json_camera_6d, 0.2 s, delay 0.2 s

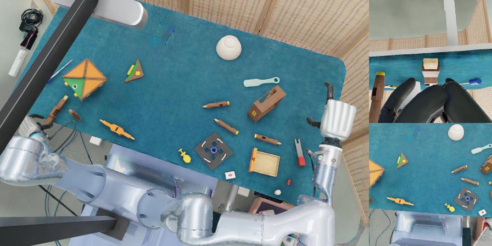R 405 -60 892, -34 -51 79, 25 -86 -44, 106, tips -30 63 143, -38 155 146, -39 76 93, -50 75 74, -64 75 60. L -583 -11 1251, 37 -45 81, -87 -46 14, 39, tips 13 91 125, 34 120 150, 30 72 85, 43 79 70, 57 75 56. Camera 1224, 0 -30 -95
{"right": {"position": [0.405, -0.060, 0.892], "rotation": [-0.905, -0.047, -0.423, 0.252, -0.860, -0.444], "gripper": 0.106, "thumb": [-0.030, 0.063, 0.143], "index": [-0.038, 0.155, 0.146], "middle": [-0.039, 0.076, 0.093], "ring": [-0.050, 0.075, 0.074], "little": [-0.064, 0.075, 0.060]}, "left": {"position": [-0.583, -0.011, 1.251], "rotation": [-0.312, 0.762, 0.568, -0.874, -0.464, 0.143], "gripper": 0.039, "thumb": [0.013, 0.091, 0.125], "index": [0.034, 0.120, 0.150], "middle": [0.030, 0.072, 0.085], "ring": [0.043, 0.079, 0.070], "little": [0.057, 0.075, 0.056]}}

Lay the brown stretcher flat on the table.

{"right": {"position": [0.405, -0.060, 0.893], "rotation": [-0.905, -0.048, -0.422, 0.253, -0.859, -0.445], "gripper": 0.106, "thumb": [-0.030, 0.063, 0.143], "index": [-0.038, 0.155, 0.146], "middle": [-0.039, 0.076, 0.093], "ring": [-0.050, 0.075, 0.074], "little": [-0.064, 0.075, 0.060]}, "left": {"position": [-0.580, -0.013, 1.263], "rotation": [-0.309, 0.762, 0.569, -0.874, -0.463, 0.146], "gripper": 0.038, "thumb": [0.013, 0.091, 0.125], "index": [0.034, 0.121, 0.150], "middle": [0.030, 0.072, 0.085], "ring": [0.043, 0.079, 0.070], "little": [0.057, 0.075, 0.056]}}
